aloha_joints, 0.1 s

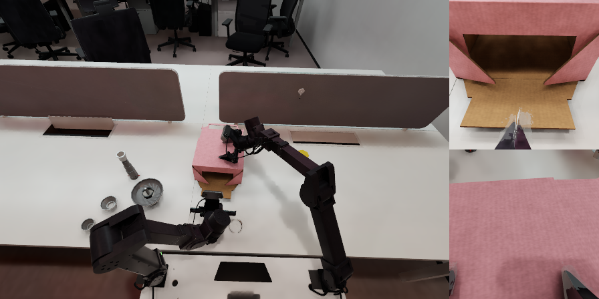R joints 29 133 121 -34 -37 -35, 469 83 134, 16 80 -58, 98 -18 1, 87. L joints -60 83 21 28 -52 -27, 263 111 66, 92 -5 -39, -5 -100 0, 0. Camera -100 75 817, 64 0 -77, 2 -100 2
[-1.044, 1.446, 0.360, 0.495, -0.904, -0.471, 0.00, 0.514, 2.322, 2.119, -0.596, -0.643, -0.618, 0.99]

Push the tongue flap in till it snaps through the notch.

[-1.042, 1.451, 0.358, 0.490, -0.900, -0.473, 0.00, 0.512, 2.331, 2.111, -0.615, -0.622, -0.627, 1.00]
